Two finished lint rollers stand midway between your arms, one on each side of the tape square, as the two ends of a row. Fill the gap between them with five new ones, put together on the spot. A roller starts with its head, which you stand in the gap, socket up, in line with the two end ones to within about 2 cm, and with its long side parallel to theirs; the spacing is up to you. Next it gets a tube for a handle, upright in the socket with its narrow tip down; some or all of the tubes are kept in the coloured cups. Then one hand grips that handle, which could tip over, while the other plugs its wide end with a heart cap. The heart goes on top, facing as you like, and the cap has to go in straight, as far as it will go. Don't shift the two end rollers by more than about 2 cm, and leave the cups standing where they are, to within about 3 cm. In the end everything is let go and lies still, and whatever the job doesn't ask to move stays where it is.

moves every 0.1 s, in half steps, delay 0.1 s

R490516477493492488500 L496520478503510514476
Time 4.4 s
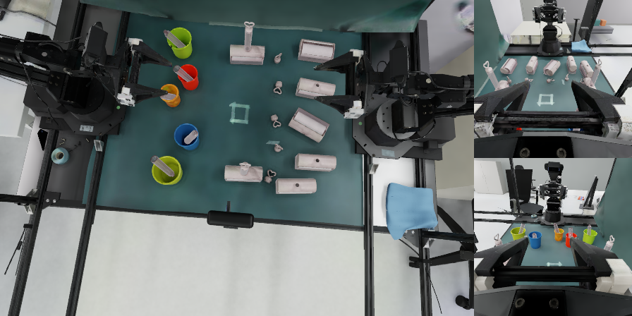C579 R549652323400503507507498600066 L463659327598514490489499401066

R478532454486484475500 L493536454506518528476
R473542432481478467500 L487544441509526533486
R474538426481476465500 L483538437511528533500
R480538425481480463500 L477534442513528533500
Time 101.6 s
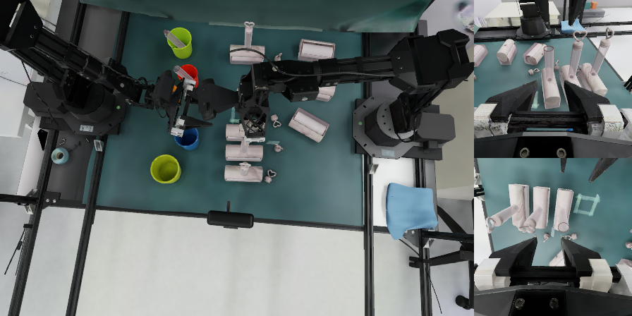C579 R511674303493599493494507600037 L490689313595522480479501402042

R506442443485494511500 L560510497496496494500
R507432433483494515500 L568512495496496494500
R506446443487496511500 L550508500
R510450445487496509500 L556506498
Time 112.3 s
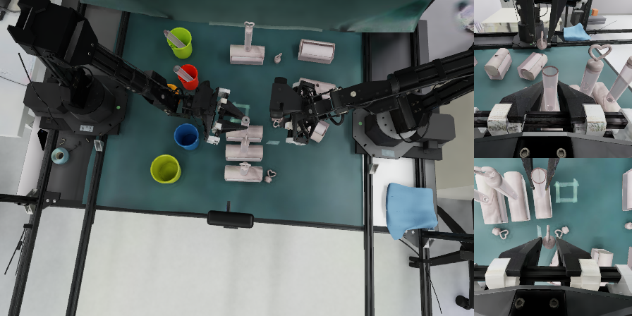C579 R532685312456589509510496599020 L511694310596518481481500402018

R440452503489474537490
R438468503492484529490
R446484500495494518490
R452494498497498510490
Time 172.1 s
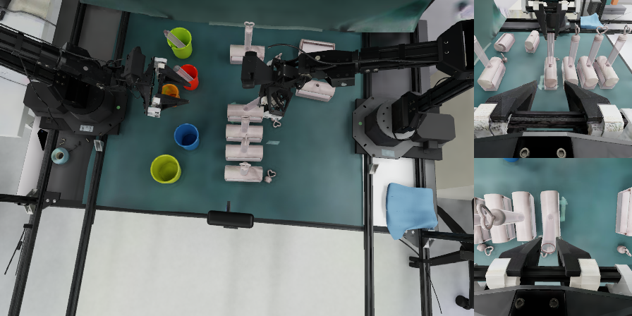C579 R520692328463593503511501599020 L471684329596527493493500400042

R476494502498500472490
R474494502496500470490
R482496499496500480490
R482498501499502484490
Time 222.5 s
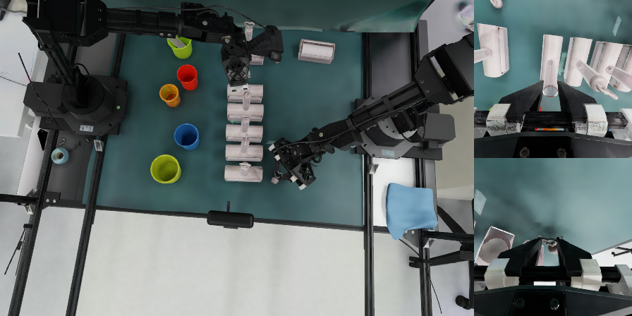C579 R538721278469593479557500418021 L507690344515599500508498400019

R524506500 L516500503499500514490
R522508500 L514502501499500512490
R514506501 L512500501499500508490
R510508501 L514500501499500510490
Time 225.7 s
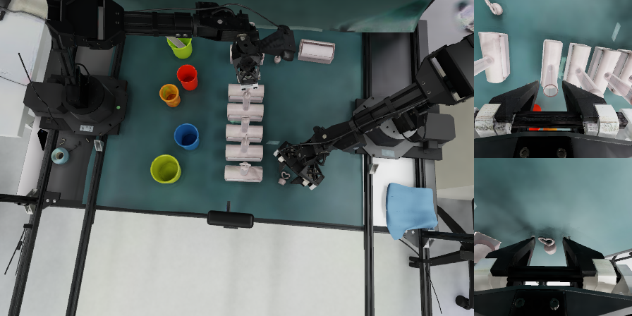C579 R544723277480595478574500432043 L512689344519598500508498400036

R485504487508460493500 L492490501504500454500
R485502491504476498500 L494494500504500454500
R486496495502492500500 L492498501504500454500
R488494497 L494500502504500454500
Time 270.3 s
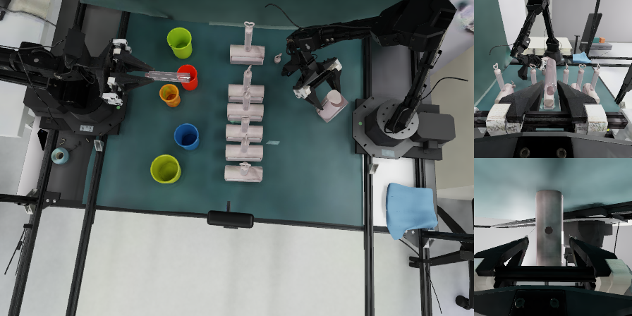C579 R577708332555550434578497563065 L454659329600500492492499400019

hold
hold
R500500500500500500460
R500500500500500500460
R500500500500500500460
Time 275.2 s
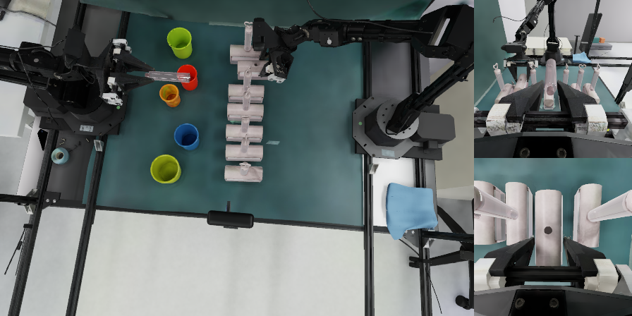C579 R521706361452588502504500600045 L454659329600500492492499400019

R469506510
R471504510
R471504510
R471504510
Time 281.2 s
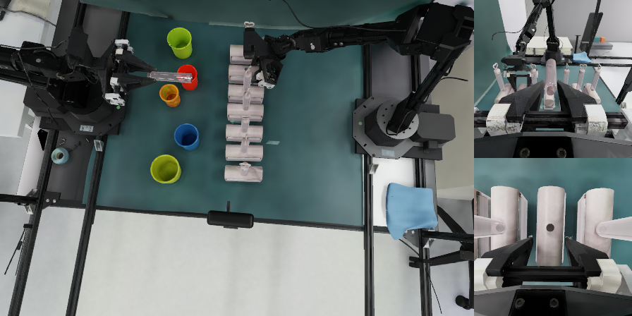C579 R517713360451587502503500600050 L458660329600501493493499400019

R527438506 L556490492
R518446499507506510500 L556490492
R513448489509508515500 L567488491
R511436483513508519500 L581490490502500498490
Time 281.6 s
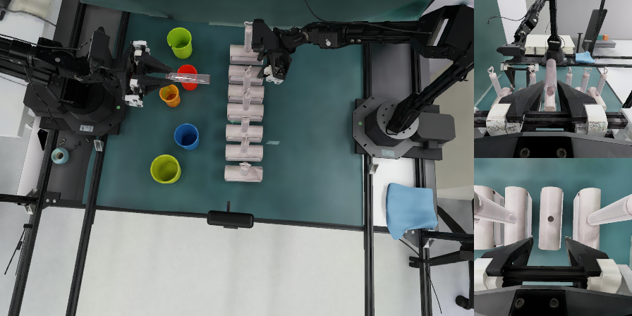C579 R521704360447585506507497600050 L469661328600502493493499400019

R504436474514506523500 L583488490
R504438470514506527500 L583490490
R502440470514508529500 L581490490
R504442468510508529500 L583490488500504496490
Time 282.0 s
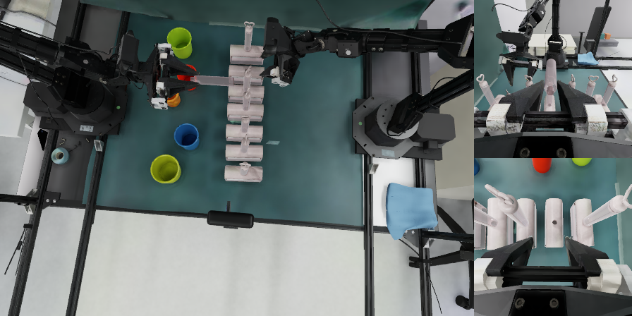C579 R522693355436575515512490599050 L484662327600503494494500400019

R506442467510506529500 L583488490498504494490
R508444467510504531500 L582488492500504496490
R511440461509504535500 L552484500
R515434457507502540500 L522482502
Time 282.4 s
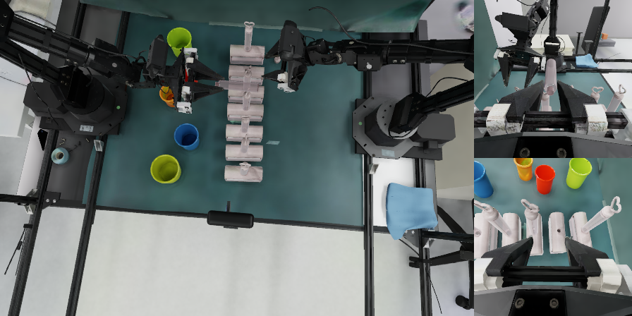C579 R523683349423561521516487598050 L498663325600504491491500400019

R514450467504502530500 L504480504
R518452467502500532500 L500482504
R523448462503500536500 L500480504
R518456469502498530500 L500480504
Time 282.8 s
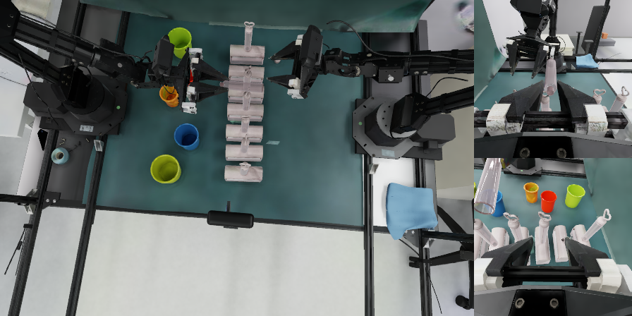C579 R527673342413543523521489597050 L498662325600503491491500400019

R513458465502494532500 L498484502
R513458463501494534500 L498486502
R508466469502494528500 L498490502
R499474466498492526500 L498494500
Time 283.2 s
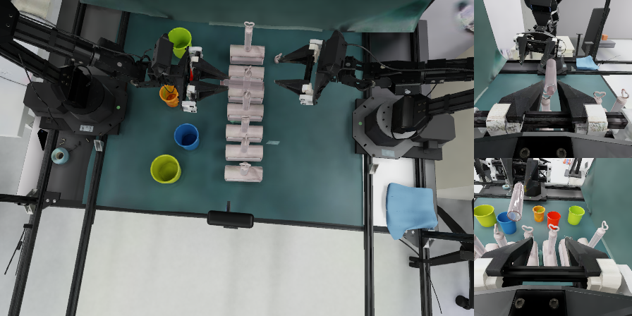C579 R529665336405525521519492598050 L498661325600502492492500400019

R493482466496490526500 L498496500
R491480467496490526500
R494486470498490520500
R494494472497490514500
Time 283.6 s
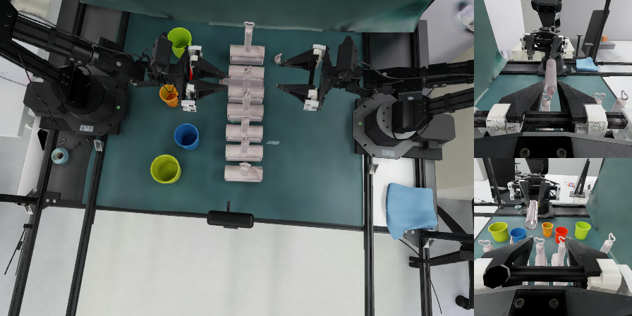C579 R529660331402510515515497599050 L498660325600501492492500400019

R496496476497492510500
R496500480497494508500
R497500482497494508500
R496500480497492508500
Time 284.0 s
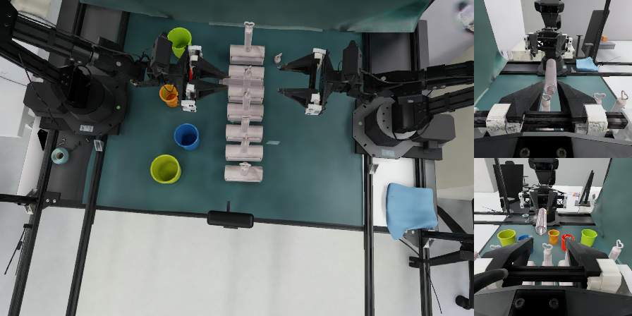C579 R529658327401504512512500599050 L498660325600501492492500400019

R497502482497492508500
R495502484496494504500
R495504490
R498508494
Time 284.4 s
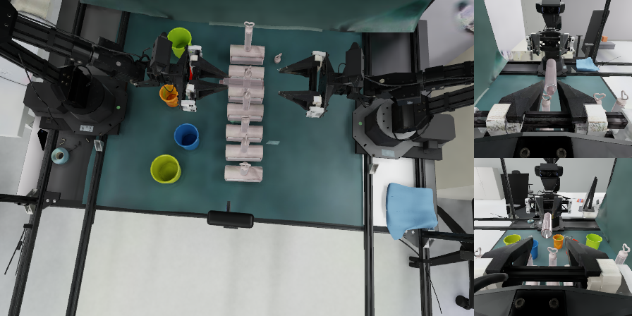C579 R529657325400500509509501600050 L498660325600501492492500400019

R496508496
R496508496
R496508496
R498506496
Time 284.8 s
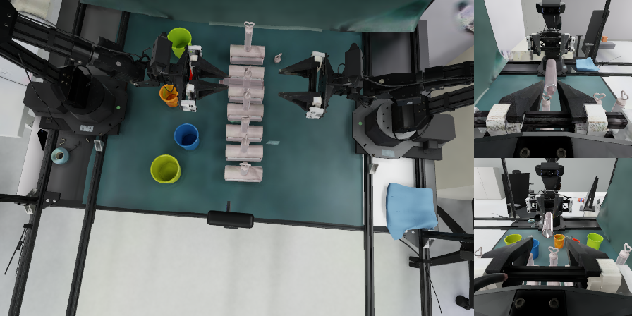C579 R529658325400500508508502600050 L498660325600501492492500400019

R498504498
hold
hold
hold
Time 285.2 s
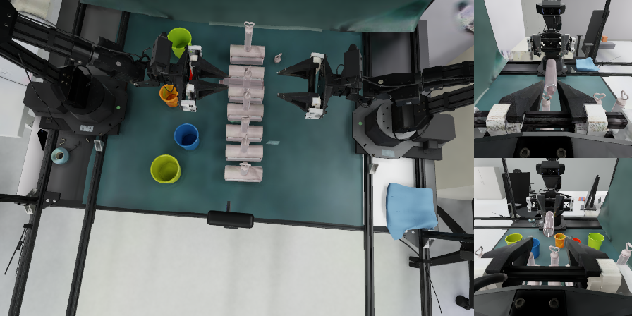C579 R528658325400501508508502600050 L498660325600501492492500400019

hold
R478506502500500502494
R462510499502498502494
R454506500502498504500
R468494500
R472490500
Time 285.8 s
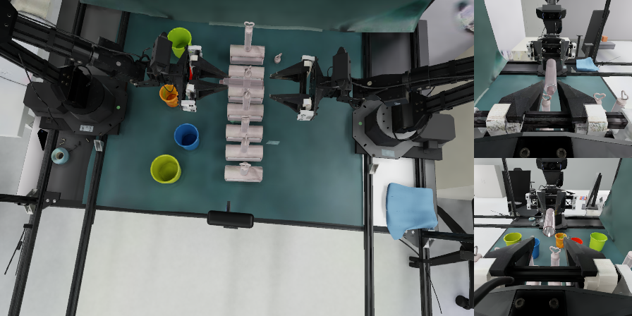C579 R523662325400501507507501600045 L498660325600501492492500400019

R472488502
R472488504
R476488502
R478486504
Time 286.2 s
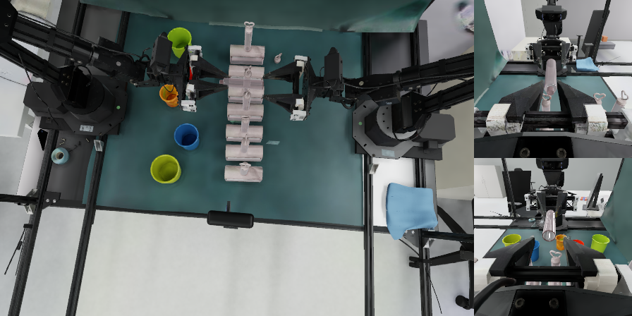C579 R519662325400501507507501600045 L498660325600501492492500400019

R478486504
R478486504
R480486502
R486486501
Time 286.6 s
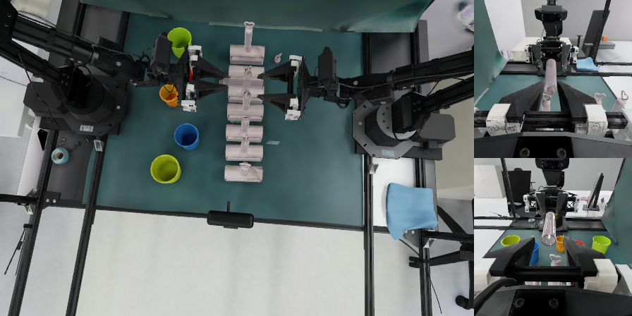C579 R516662325400501507507501600045 L498660325600501492492500400019

R492484501
R496486500
R496486500
R496486500
R496486500
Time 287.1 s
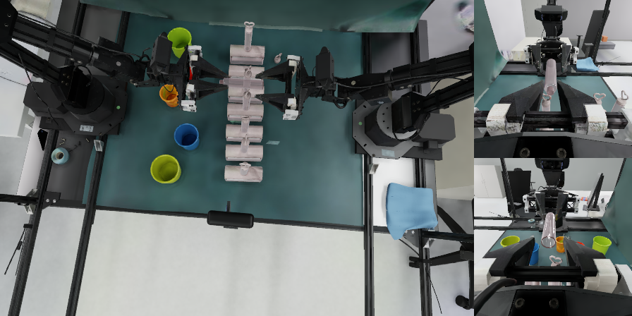C579 R515662325400501507507501600045 L498660325600501492492500400019

R498488500
R500492500
R500494500
R500494500
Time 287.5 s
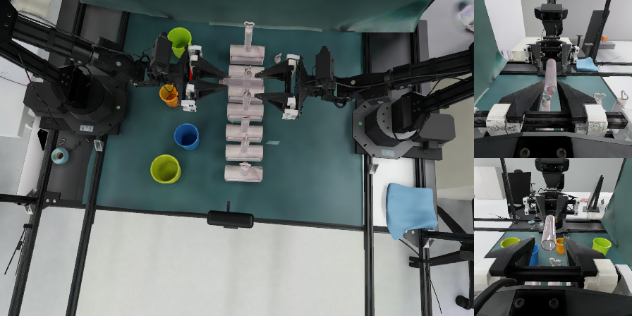C579 R515661325400500507507501600045 L498660325600501492492500400019

R500494500
hold
hold
hold
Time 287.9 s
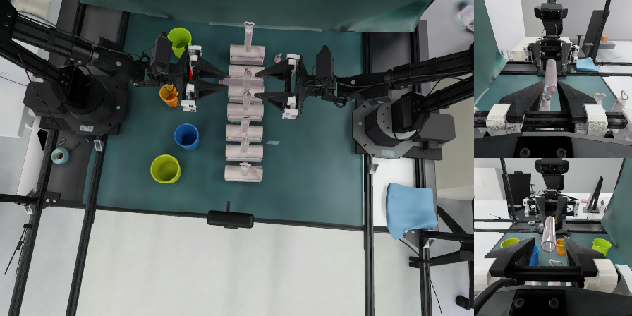C579 R515660325400499507507501600045 L498660325600501492492500400019

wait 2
R500500500500500500460
R500500500500500500460
R500500500500500500469
R500500500498500500481
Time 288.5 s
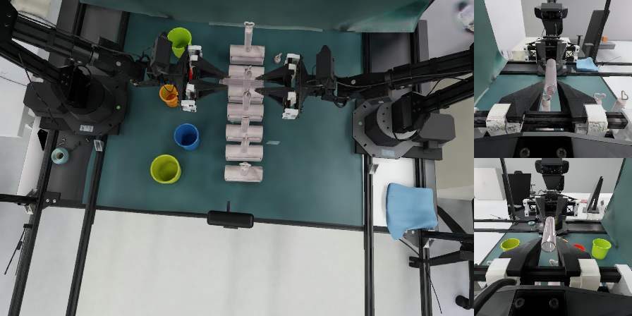C579 R515660325400499507507501600019 L498660325600501492492500400019

R500500500498500500481
R500500500500500500481
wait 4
L500500500500500500524
L500500500500500500524
L502502500500502500519
hold
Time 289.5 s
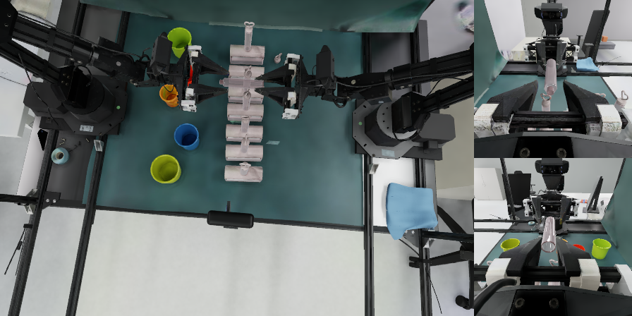C579 R515660325400499507507501600019 L498660325600501491491500400042

hold
hold
hold
R487508511499502490490 L473504508500498502500
R474514524498504480490 L443508512500496502500
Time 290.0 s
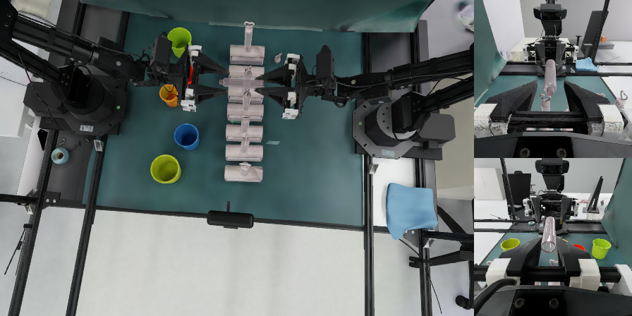C579 R514660325400500507507501600019 L497660325600501491491500400042

R466520533496508472490 L423512516
R467524539496510470490 L432528531501492508500
R471524540496510468490 L447546546501486516500
R473524542498508468490 L456558554501482518500
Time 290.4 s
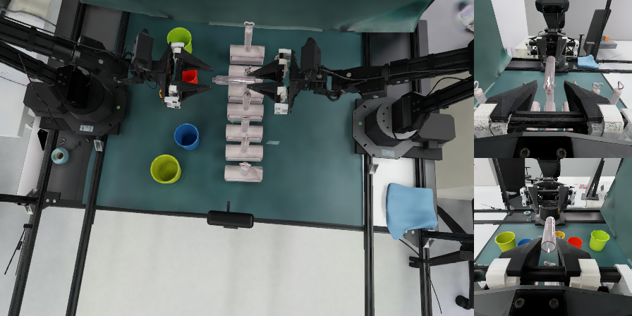C579 R509663330402517510511502599019 L486663330600504496496499400042

R482516533498506478490 L471542536501488514500
R488516531498506480490 L473544538501488514500
R488516533498508476490 L469552546499486516500
R489516537496510472490 L466562557499482518500
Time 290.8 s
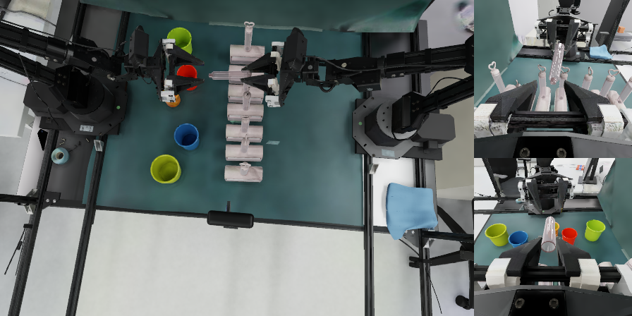C579 R506665334406530513514502599019 L481670338599512505505499400042

R490512533496508480490 L475548540499486514500
R494510533496508480490 L473550538499486516500
R497510534496508476490 L469558544499486518500
R499510538496508472490 L464564555498482520500
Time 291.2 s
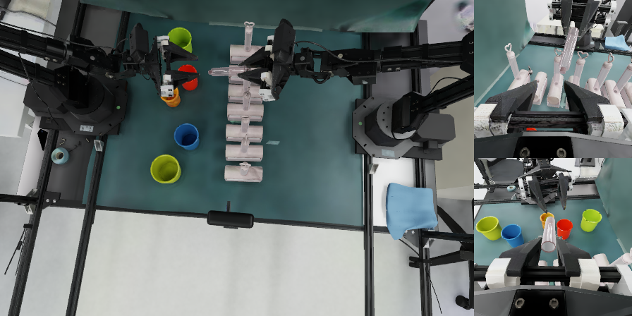C579 R505667339411543516518502598019 L477677346597520514514499401042

R498508532496506480490 L471552542497486516500
R505508536496508474490 L483536517499494512500
R509508543493512466490 L490522503501500508500
R520502551491514459490 L494518498
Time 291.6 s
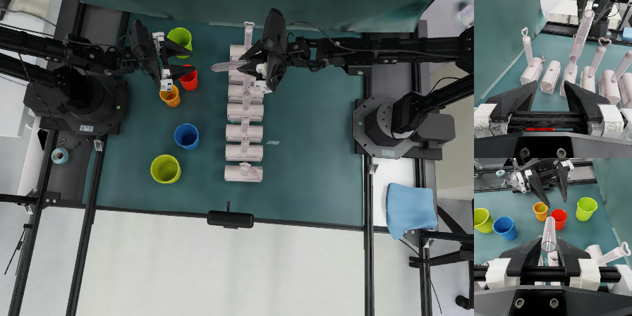C579 R505668344420557518523502597019 L474682352595525519520499402042

R528500552489514457490 L494516498
R536494549489514457490 L496514498
R542492545489514457490 L494514498
R549484540489514457490 L496510500
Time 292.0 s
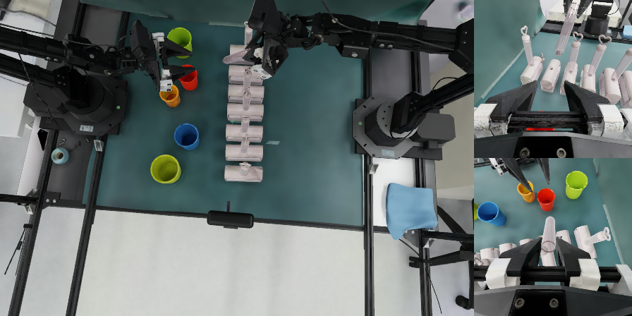C579 R511667351439577518530501595019 L474683352595526519520500402042

R555482538487514457490 L498508500
R553486536487514461490 L500504500
R551496532487512465490
R528530524492508479490
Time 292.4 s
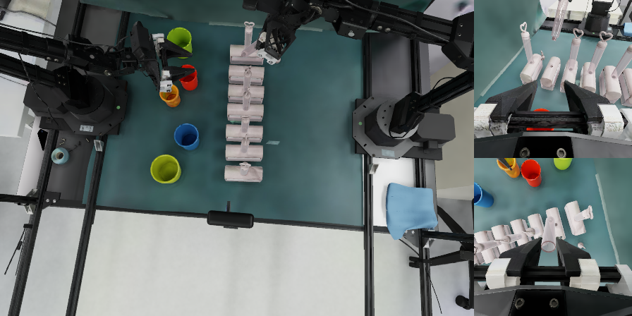C579 R520665356461591516537500593019 L473684351594527519520500402042

R505560518497506488490
R495574514498504494490
R499556510
R503548508
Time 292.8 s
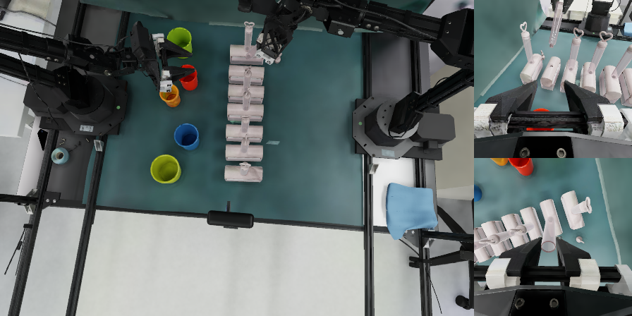C579 R519674358465592515539500592019 L473684352594527519520500402042

R504548506
R504550506
R504544506
R506536506
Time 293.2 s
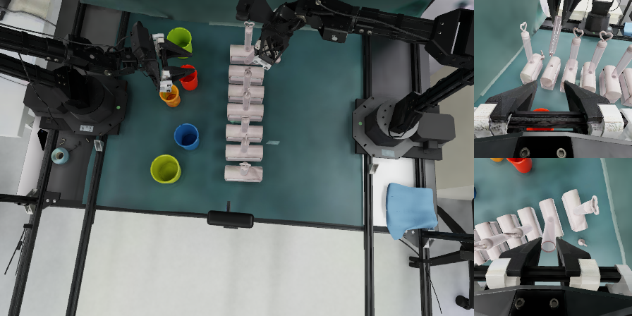C579 R519680358465592515539500592019 L473684351594527519520500402042

R508532505
R508528505
R507526508
R508528505
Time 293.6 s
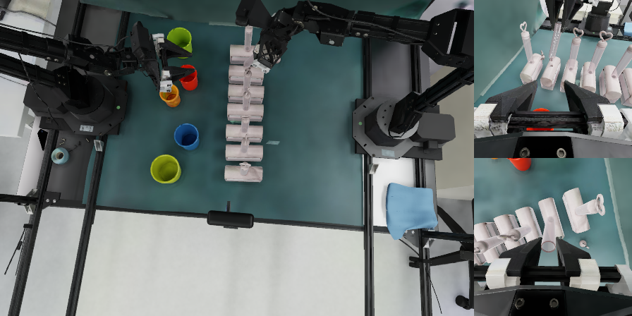C579 R518684358465592515539500592019 L473684352594527519520500402042

R508528505
R509522507
R509516507
R509510507
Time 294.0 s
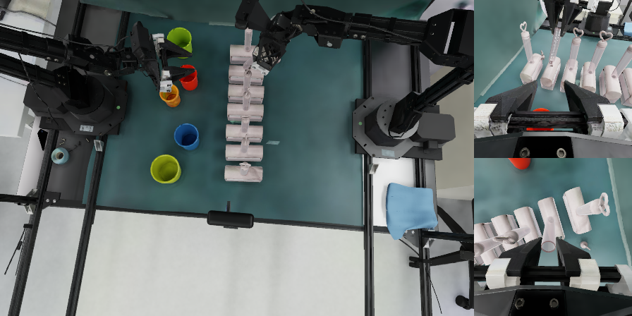C579 R518686358465592515539500592019 L473684352594527519520500402042

R511510507
R510510505
R506508504
R504504504
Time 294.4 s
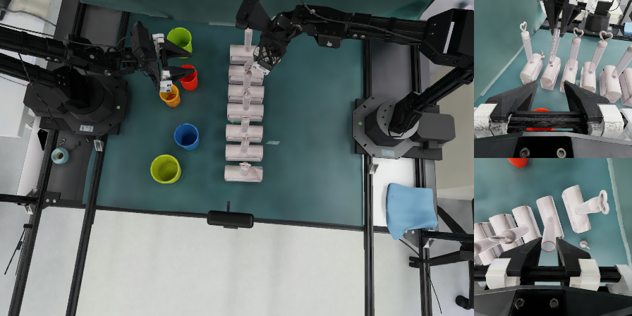C579 R519687359466593515540500592019 L473684352594527519520500402042

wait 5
R500504498
R500508496
R498514496500498500490
R498512494
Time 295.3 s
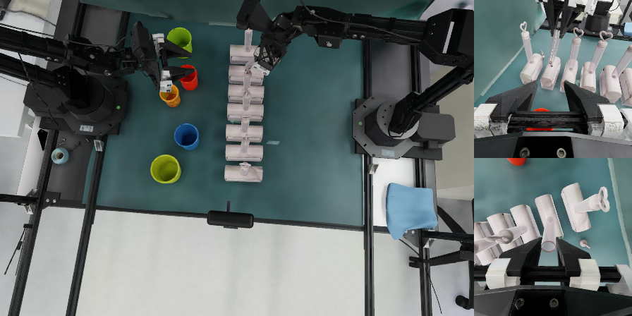C579 R519689359466593515540500592019 L473684352594527519520500402042

R498512496
R498512496
R498510496
R498512496
